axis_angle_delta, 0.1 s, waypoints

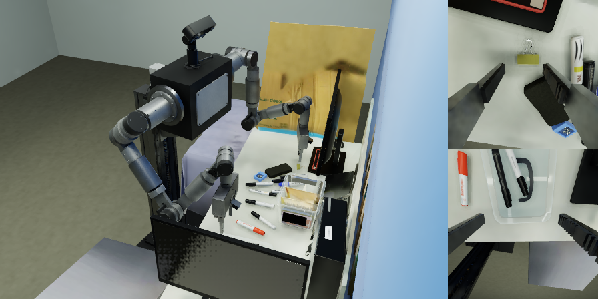R 381 -237 179, 1 0 -100, 21 -98 0, 91. L 388 452 67, 0 0 -100, 44 -90 -1, 48. Base. Camera 981 -1209 1285, -44 70 -56, 85 53 0

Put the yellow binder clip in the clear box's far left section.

right position: 0.1 0.1 0.0; rotation: 0.90 -0.35 -0.25 0.7; gripper: 9.2
left position: 0.2 -0.2 -1.2; rotation: 0.24 -0.91 0.34 0.1; gripper: 4.6
base: 0.0 0.0 0.0
